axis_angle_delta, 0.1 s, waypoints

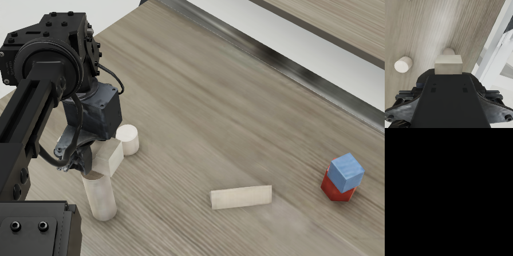R 181 177 125, 0 0 -100, -94 -35 0, 29. Camera -9 -154 595, 47 45 -76, 69 -72 0

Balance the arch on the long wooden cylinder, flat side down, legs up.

position: -0.2 0.1 -0.4; rotation: -0.65 0.34 0.68 0.9; gripper: 2.3
